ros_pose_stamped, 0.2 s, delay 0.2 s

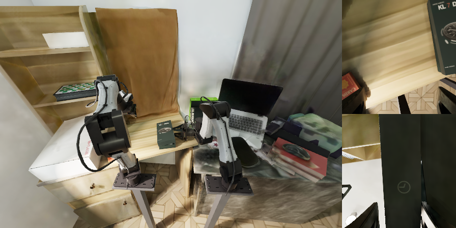R 317 42 58, 11 99 -7, -12 -6 -99, 41. L 232 285 246, 37 -8 -92, 1 -100 9, 69. Camera -323 7 652, 82 7 -57, 6 -100 -3
right_pose: {position: {x: 0.3166, y: 0.0423, z: 0.0576}, orientation: {x: -0.727, y: 0.083, z: 0.002, w: 0.681}}
right_gripper: {position: 0.0415}
left_pose: {position: {x: 0.2319, y: 0.2853, z: 0.2456}, orientation: {x: 0.981, y: 0.016, z: 0.189, w: 0.045}}
left_gripper: {position: 0.0689}

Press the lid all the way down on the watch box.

right_pose: {position: {x: 0.3111, y: 0.0124, z: 0.0667}, orientation: {x: -0.732, y: 0.089, z: -0.003, w: 0.676}}
right_gripper: {position: 0.0430}
left_pose: {position: {x: 0.2292, y: 0.2270, z: 0.2066}, orientation: {x: 0.988, y: 0.066, z: 0.136, w: 0.026}}
left_gripper: {position: 0.0699}
